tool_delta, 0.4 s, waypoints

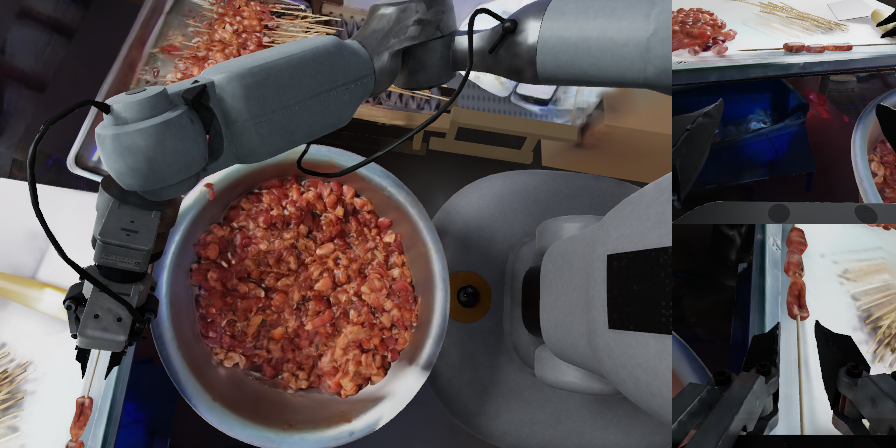R -282 533 -78, -39 51 -77, -89 -43 17, 21. L -101 507 -302, -92 25 31, 32 0 95, 92. Camera 1076, 0 98 18, 100 0 0

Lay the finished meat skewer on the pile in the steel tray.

R485502523501500500490
